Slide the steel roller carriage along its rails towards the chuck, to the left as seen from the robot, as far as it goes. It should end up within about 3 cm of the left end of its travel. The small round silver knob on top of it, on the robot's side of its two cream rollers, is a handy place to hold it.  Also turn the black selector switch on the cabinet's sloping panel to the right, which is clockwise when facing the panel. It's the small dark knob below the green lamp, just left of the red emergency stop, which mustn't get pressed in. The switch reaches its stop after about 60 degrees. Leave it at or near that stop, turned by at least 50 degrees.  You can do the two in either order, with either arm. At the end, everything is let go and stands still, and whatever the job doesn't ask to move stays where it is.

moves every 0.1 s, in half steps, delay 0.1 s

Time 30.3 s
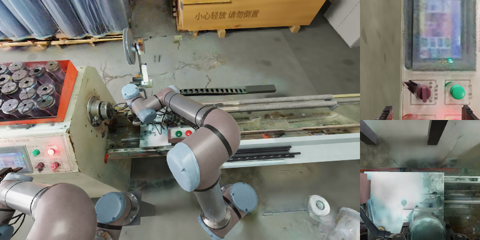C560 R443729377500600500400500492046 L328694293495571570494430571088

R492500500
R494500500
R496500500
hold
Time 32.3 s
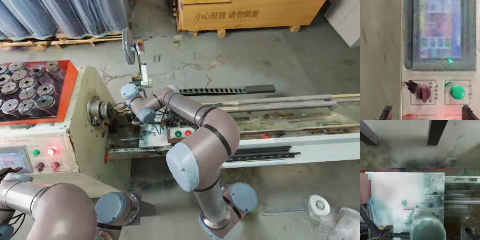C560 R443729377501600500400501492086 L328694293495571570494430571088

R498448500
R498446500
R498446500
R498446500
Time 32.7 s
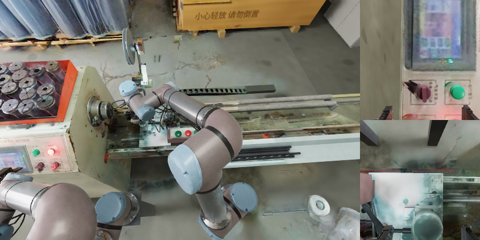C560 R443722377501600500400501492087 L328694293495571570494430571088

R498458500
R496470500
R496480500
R496488500
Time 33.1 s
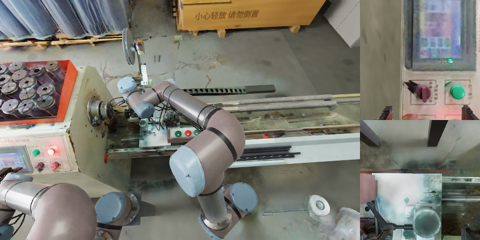C560 R443718377501600500400501492087 L328694293495571570494430571088

R498492500
R498492498
R498494498
R498496498
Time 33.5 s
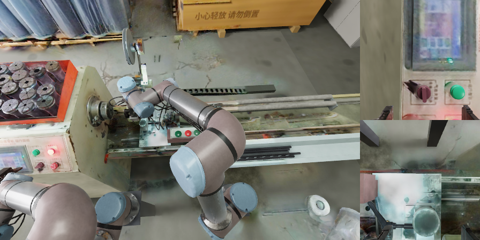C560 R443717376501600500400501492087 L328694293495571570494430571088

hold
hold
hold
hold
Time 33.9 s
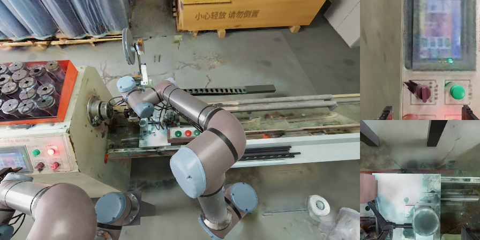C560 R442717376500600500400500492087 L328694293495571570494430571088

hold
hold
hold
hold
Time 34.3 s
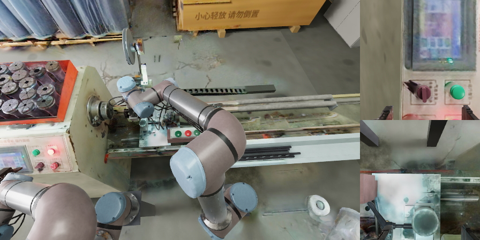C560 R442717376500600500400500492087 L328694293495571570494430571088

hold
hold
hold
hold
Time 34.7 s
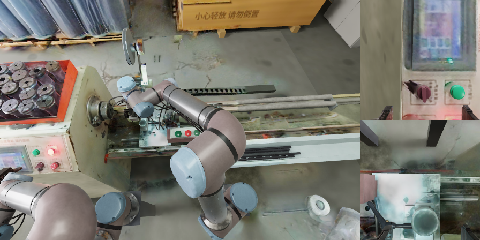C560 R442717376500600500400500492087 L328694293495571570494430571088

hold
hold
hold
hold
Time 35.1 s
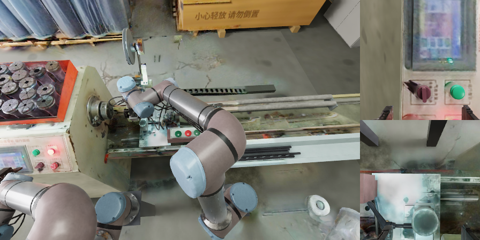C560 R442717376500600500400500492087 L328694293495571570494430571088

done
